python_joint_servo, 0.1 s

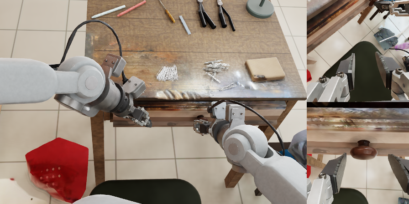R joints 3 48 -52 93 97 -33 35, 645 -85 80, 61 24 -76, 36 -93 0, 61. L joints -56 -43 99 -107 -143 28 -21, 517 82 183, 31 -42 -85, -34 -89 31, 29. Camera 6 6 1005, 58 7 -81, 26 -96 10
right.servo_j([0.061, 0.835, -0.903, 1.615, 1.690, -0.571, 0.610])
right.gripper.move(0.061)
left.servo_j([-0.973, -0.751, 1.722, -1.874, -2.490, 0.486, -0.365])
left.gripper.move(0.029)

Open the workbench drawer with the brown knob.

right.servo_j([0.143, 0.775, -0.969, 1.711, 1.769, -0.546, 0.648])
right.gripper.move(0.062)
left.gripper.move(0.030)
